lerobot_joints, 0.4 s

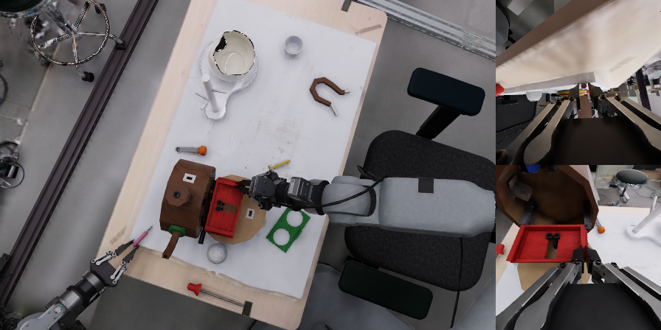R joints 55 -4 -116 121 76 -15 7, 461 -278 115, 68 31 -66, 42 -91 1, 8. L joints -7 -69 77 -32 113 23 -67, 587 24 8, -6 -88 -48, 100 -7 1, 16. Camera 399 -233 1037, 8 -11 -99, -78 -62 1
{"right_j1.pos": 54.8, "right_j2.pos": -3.9, "right_j3.pos": -116.3, "right_j4.pos": 121.1, "right_j5.pos": 76.5, "right_j6.pos": -15.2, "right_j7.pos": 6.7, "right_grip.pos": 8, "left_j1.pos": -6.5, "left_j2.pos": -69.2, "left_j3.pos": 77.3, "left_j4.pos": -32.2, "left_j5.pos": 112.9, "left_j6.pos": 23.4, "left_j7.pos": -66.6, "left_grip.pos": 16}

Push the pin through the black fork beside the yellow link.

{"right_j1.pos": 54.8, "right_j2.pos": -3.9, "right_j3.pos": -116.3, "right_j4.pos": 121.1, "right_j5.pos": 76.5, "right_j6.pos": -15.2, "right_j7.pos": 6.7, "right_grip.pos": 0, "left_j1.pos": -6.4, "left_j2.pos": -69.5, "left_j3.pos": 77.2, "left_j4.pos": -31.8, "left_j5.pos": 112.7, "left_j6.pos": 23.7, "left_j7.pos": -67.1, "left_grip.pos": 0}
